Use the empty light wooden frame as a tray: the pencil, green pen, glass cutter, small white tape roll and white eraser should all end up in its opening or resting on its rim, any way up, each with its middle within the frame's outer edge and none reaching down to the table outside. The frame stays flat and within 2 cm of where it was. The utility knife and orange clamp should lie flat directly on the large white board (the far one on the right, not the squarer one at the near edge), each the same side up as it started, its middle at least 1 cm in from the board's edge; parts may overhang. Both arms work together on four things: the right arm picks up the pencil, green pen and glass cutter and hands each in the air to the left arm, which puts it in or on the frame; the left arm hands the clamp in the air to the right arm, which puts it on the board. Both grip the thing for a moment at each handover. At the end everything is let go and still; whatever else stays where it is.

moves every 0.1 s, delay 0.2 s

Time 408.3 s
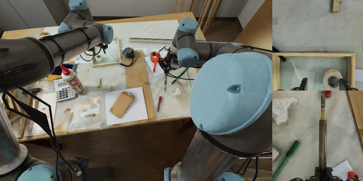C562 R539677374485599500402485514012 L442672405509600501401509487055

R439447527502494533490 L567443469502503479500
R439447527502493533490 L568443469502503479500
R439448527502493533490 L568443469502503479500
R439448527502493534490 L567443469502503479500
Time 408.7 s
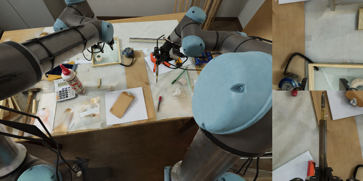C562 R524664381459591500409459509012 L458658398526597502404526489055

R439448527502494534490 L567443469502504479500
R439448527501494534490 L567443468502504479500
R450457522501495528490 L554455474502503483500
R460465517501496522490 L541466480501502487500
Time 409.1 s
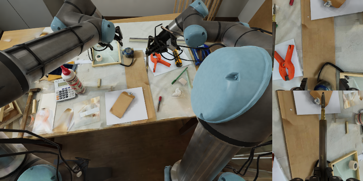C562 R509651387435576499424435503012 L474644390542591503410542492055

R470473512501497516490 L528477486501501491500
R476479508501497513490 L519485490500501494500
R481483506500498510490 L514489493500501496500
R483486505500498509490 L512492494500501497500
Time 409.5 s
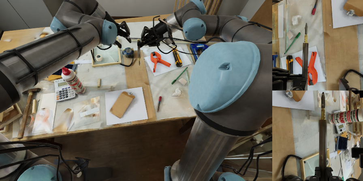C562 R499642392421562497438421500012 L485635385553585503416553495055

R485488505500498508490 L510493495500501497500
R487489504500499507490 L509494495
R489491504500499506490 L507496496
R490492502500499504490 L505497497
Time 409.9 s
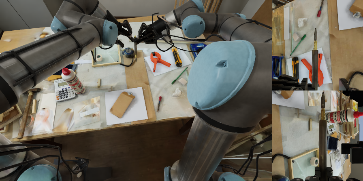C562 R494638393417555496445417498012 L488632384556583503417556495055

R491493502 L503499498
R492493501 L502500498
R493493500
R494494500
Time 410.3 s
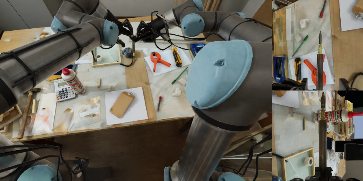C562 R492635394415552496448415498012 L489631383557582503418557496055

R494494500500500501490
R495494500
R495494500
R496494500
